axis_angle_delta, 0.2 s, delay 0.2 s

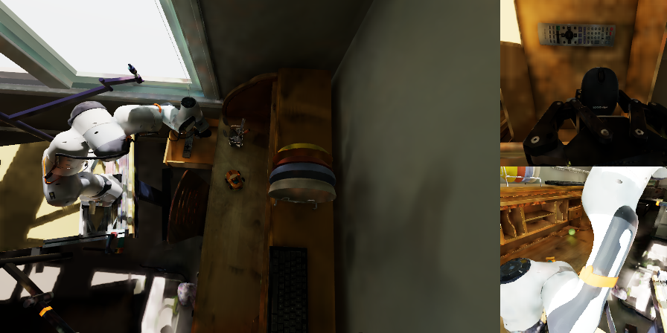R 513 312 -21, -3 0 -100, 22 98 -1, 61. Camera 739 -320 1270, 3 28 -96, 99 -13 0

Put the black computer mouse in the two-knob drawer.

position: 1.6 1.1 -7.0; rotation: 0.17 -0.89 0.42 2.0; gripper: 2.1
